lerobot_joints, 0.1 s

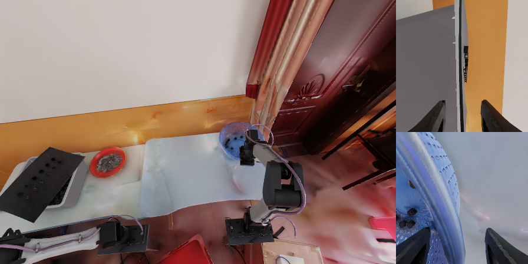R joints -7 93 56 -36 0 90, 331 -330 140, 28 -3 -96, -95 11 -28, 50. L joints 107 138 62 66 84 -79, 32 745 146, 92 39 -2, 2 -1 100, 31. Camera -91 -40 944, 62 -4 -79, -6 -100 0
{"right_j1.pos": -6.8, "right_j2.pos": 92.9, "right_j3.pos": 55.6, "right_j4.pos": -36.3, "right_j5.pos": -0.1, "right_j6.pos": 89.9, "right_grip.pos": 55, "left_j1.pos": 107.1, "left_j2.pos": 138.3, "left_j3.pos": 62.4, "left_j4.pos": 65.9, "left_j5.pos": 84.4, "left_j6.pos": -79.1, "left_grip.pos": 35}

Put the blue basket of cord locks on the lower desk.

{"right_j1.pos": -6.8, "right_j2.pos": 92.9, "right_j3.pos": 55.6, "right_j4.pos": -36.3, "right_j5.pos": -0.1, "right_j6.pos": 89.9, "right_grip.pos": 56, "left_j1.pos": 108.0, "left_j2.pos": 138.6, "left_j3.pos": 62.3, "left_j4.pos": 65.7, "left_j5.pos": 84.3, "left_j6.pos": -80.1, "left_grip.pos": 36}
